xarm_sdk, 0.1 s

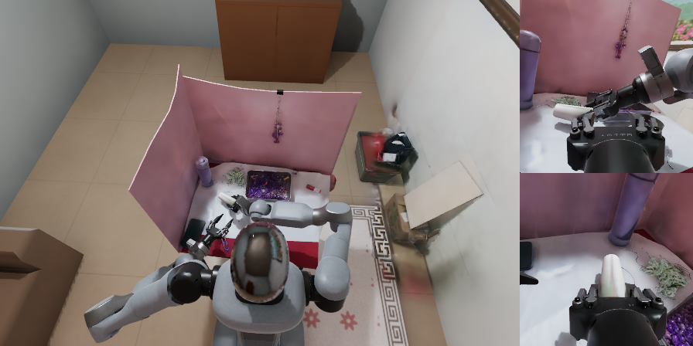R 509 195 42, 50 58 -64, 84 -50 21, 45. L 378 185 114, 86 -49 -10, -46 -85 26, 63. Camera -182 -7 1381, 55 3 -83, 6 -100 0
right.set_servo_cartesian([509.5, 194.7, 41.9, 162.0, -48.0, 72.7])
right.set_gripper_position(378)
left.set_servo_cartesian([378.3, 184.5, 113.6, 111.4, -73.8, 39.7])
left.set_gripper_position(528)

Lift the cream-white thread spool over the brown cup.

right.set_servo_cartesian([511.0, 196.1, 56.1, 161.5, -48.7, 73.2])
right.set_gripper_position(0)
left.set_servo_cartesian([378.5, 184.7, 113.8, 111.4, -73.8, 39.7])
left.set_gripper_position(514)
